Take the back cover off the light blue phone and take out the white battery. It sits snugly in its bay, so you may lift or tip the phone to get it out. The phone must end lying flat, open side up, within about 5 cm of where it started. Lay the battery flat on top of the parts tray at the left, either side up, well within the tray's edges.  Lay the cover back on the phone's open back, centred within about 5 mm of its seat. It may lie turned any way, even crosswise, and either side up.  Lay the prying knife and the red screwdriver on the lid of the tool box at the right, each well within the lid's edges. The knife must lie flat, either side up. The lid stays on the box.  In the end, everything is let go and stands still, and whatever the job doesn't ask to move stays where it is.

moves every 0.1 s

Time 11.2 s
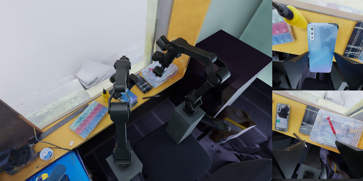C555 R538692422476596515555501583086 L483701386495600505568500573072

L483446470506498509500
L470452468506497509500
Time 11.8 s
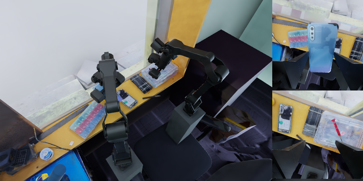C555 R530693417479597515556500583086 L460676368479597514562502578072

R447506470497506497500 L449471469505496507500
R442507467497506497500 L449470469505496507500
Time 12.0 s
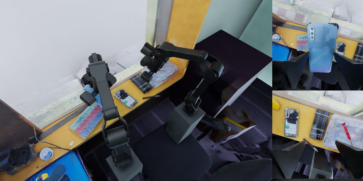C555 R519695411481597514560500580086 L450671361473595517560502580072

R439507465497506496500 L449470469505496507500
R440507465497507496500 L449470469505496507500
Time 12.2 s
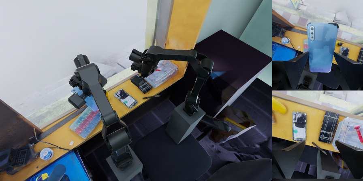C555 R507697404485598513563500578086 L439665355468593519557502582072

R441513467497507495500 L449470469505496507500
R442520467496505495500 L449470469505496507500
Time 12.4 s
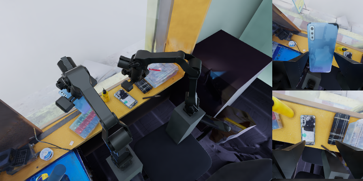C555 R495700397489599511567499575086 L429658349463591522554502584072

R454531477494503494500 L449470469505496507500
R466538485493502493500 L449471470505496507500
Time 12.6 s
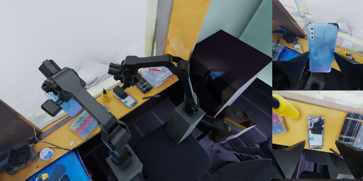C555 R486707393494600508568498574086 L418653342459588524552501586072

R482532494494501494500 L455474474504496506500
R490522497497501496500 L461478478503497505500
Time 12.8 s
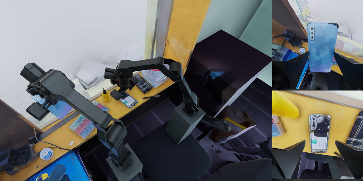C555 R483713391498600504568498573086 L409648337454585525550501587072

R496509498 L474485485502498503500
R498503499 L484491490502499502500
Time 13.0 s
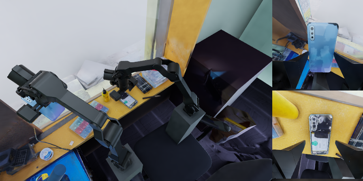C555 R483715391499600504568498573086 L405645334452584525548501588072

L494497497
L498499499
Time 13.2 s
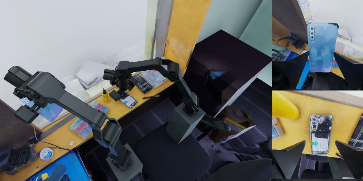C555 R483715391499600504568498573086 L404645334452584526548500588072

hold
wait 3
R499505502
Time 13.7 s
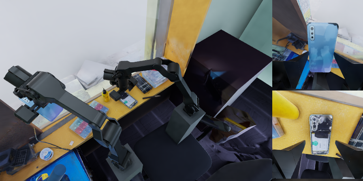C555 R483715391499600504569498573086 L403644334452584526548500588072

R499510504
R499516504
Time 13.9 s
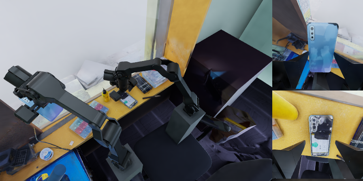C555 R482717392499600504569498572086 L403644334452584526548500588072

R499518505
R499516503
